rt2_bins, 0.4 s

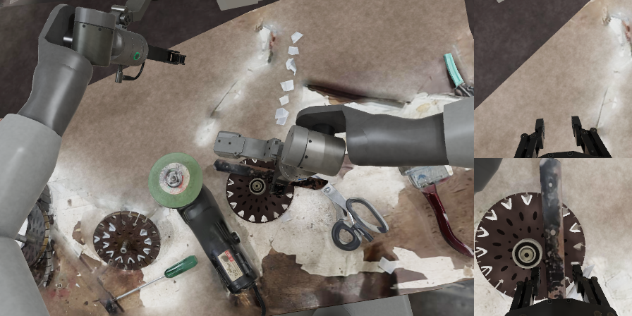R 354 27 34, 14 31 -94, 92 -39 0, 42. L 623 187 122, 33 -18 -93, -47 -88 0, 36. Camera 158 -47 850, 29 17 -94, -16 -96 -22

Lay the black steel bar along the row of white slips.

0 127 128 128 129 129 128 161 128 128 128 128 128 128 126
